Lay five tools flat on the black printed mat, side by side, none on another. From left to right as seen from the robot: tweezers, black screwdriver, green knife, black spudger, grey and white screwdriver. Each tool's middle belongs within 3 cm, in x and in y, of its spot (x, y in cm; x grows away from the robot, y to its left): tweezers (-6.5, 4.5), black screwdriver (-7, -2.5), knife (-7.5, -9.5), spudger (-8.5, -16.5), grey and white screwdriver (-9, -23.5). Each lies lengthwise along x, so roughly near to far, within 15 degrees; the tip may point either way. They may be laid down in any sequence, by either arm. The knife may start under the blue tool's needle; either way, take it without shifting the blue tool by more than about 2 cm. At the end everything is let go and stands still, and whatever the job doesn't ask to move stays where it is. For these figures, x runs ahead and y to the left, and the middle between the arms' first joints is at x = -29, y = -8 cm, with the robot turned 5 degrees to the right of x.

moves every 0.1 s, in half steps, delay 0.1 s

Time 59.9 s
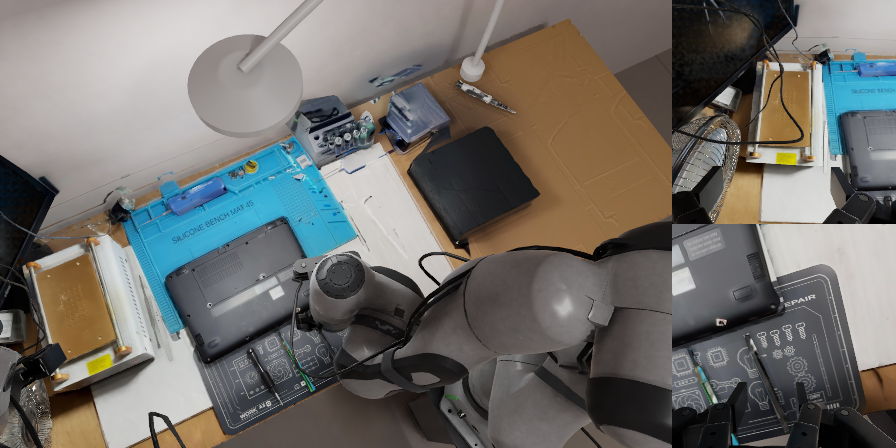C570 R496782305495600497599505514044e575633274 L384710275482589541590498544088e466661150

R550480573494530508500
R549480575492530507500
R546482572492528507500
R544482575492528507500
R541480578494530508500
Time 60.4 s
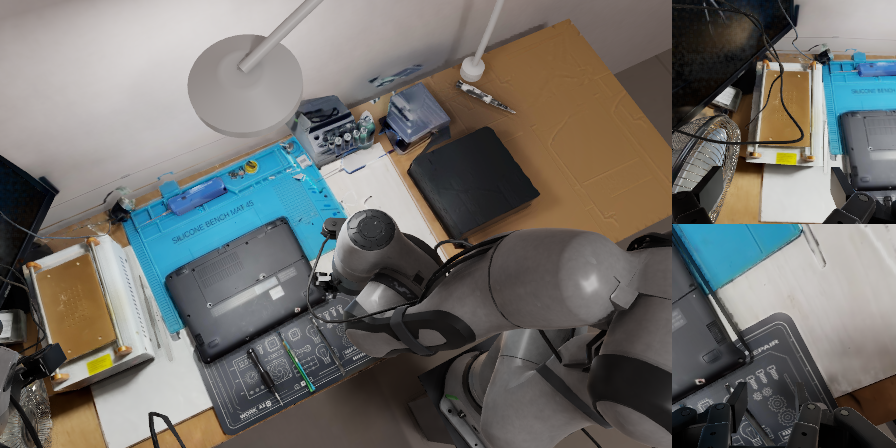C570 R504780320491600496599508494044e578633275 L384710275482589541590498544088e466661150

R535480575495528506500
R536480578494528508500
R535480579492530507500
R534484577492528507500
R535486579493530505500
